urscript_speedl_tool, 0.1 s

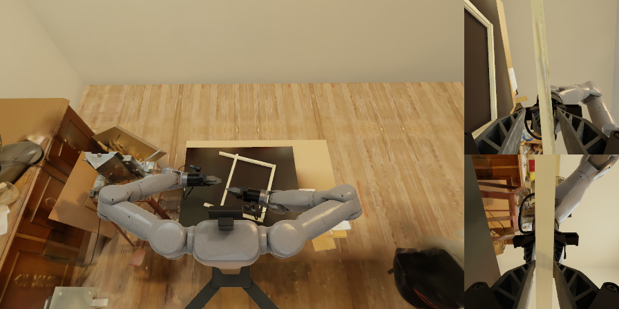R -30 1140 426, -97 0 25, 0 -100 1, 17. L -74 1143 470, 100 7 -3, 7 -99 -9, 33. Camera 1392, -1 88 48, 100 1 0

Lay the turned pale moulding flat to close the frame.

speedl(in_tool([0.000, 0.000, 0.000, 0.00, 0.00, 0.00]), a=5) # right
rq_move(255) # right
speedl(in_tool([-0.002, 0.007, 0.029, -0.17, 0.08, -0.19]), a=5) # left
rq_move(146) # left
